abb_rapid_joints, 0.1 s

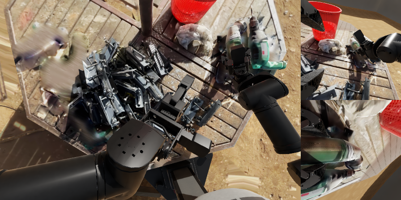R joints -6 -15 12 -78 -2 37 -24, 508 -390 35, 67 -44 -60, -9 -85 52, 66. L joints 88 137 52 -135 17 37 11, 367 -41 259, 41 -68 -61, -61 28 -74, 92. Camera 343 116 752, 3 -4 -100, -24 -97 3
T_ROB_R: MoveAbsJ [-6.3,-14.6,11.8,-77.7,-1.7,36.6,-23.6], vmax, fine, tool0;
T_ROB_R: g_MoveTo 66.2;
T_ROB_L: MoveAbsJ [87.9,136.6,52.4,-135.0,17.5,36.6,11.3], vmax, fine, tool0;
T_ROB_L: g_MoveTo 92.4;

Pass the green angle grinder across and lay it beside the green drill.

T_ROB_R: MoveAbsJ [-4.6,-17.8,9.8,-79.2,-7.9,33.4,-18.4], vmax, fine, tool0;
T_ROB_R: g_MoveTo 25.6;
T_ROB_L: g_MoveTo 92.2;
